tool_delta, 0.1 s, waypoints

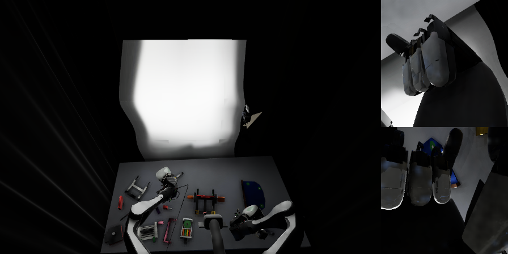R 382 1162 343, 42 89 -19, -43 1 -90, 35, tips 31 105 75, 33 44 81, 25 75 10, 40 75 -2, 55 74 -18. L -148 1162 646, 59 62 51, -65 -1 76, 26, tips 35 -100 69, 35 -47 71, 16 -73 11, 31 -72 -4, 44 -72 -18. Camera 1193, -1 71 71, 100 2 0

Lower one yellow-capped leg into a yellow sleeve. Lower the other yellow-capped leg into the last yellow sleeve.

R499502507499499499497t500501500 L502498509500500501507t500501500i500499499
